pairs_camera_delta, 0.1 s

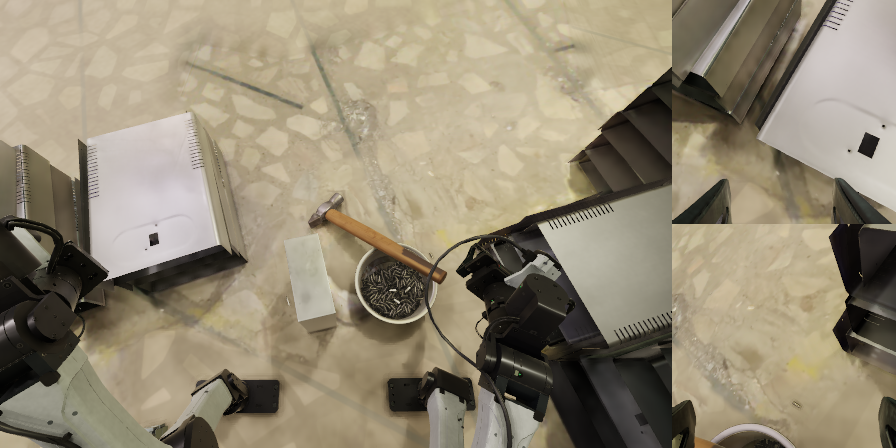R 307 76 638, 23 -53 81, 80 58 16, 92. L -416 71 499, -54 -13 83, 67 -66 33, 50. Camera 881, -1 -40 -92

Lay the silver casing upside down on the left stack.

R: position x=+20 y=-3 z=-10 rotation rx=+12.7 ry=+1.3 rz=+11.7 grip=-6 | L: position x=-29 y=+1 z=-26 rotation rx=+4.9 ry=-6.8 rz=-8.5 grip=-6
